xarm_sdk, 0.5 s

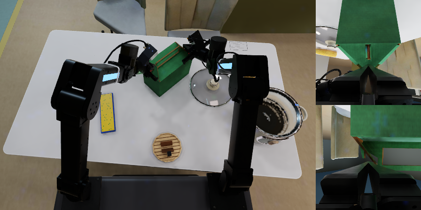R 611 -156 197, 73 60 -34, -64 77 -2, 0. L 499 -2 201, 49 -58 -64, 77 64 1, 0. Camera -3 -4 912, 40 -2 -92, -4 -100 0
right.set_servo_cartesian([611.4, -156.1, 196.6, -177.0, 70.0, -137.6])
right.set_gripper_position(0)
left.set_servo_cartesian([499.0, -2.5, 200.8, 179.2, 49.9, 129.3])
left.set_gripper_position(0)

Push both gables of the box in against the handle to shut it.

right.set_servo_cartesian([624.7, -168.7, 204.2, -180.4, 69.6, -140.3])
left.set_servo_cartesian([482.5, 14.5, 206.6, 180.3, 49.5, 130.5])
left.set_gripper_position(4)
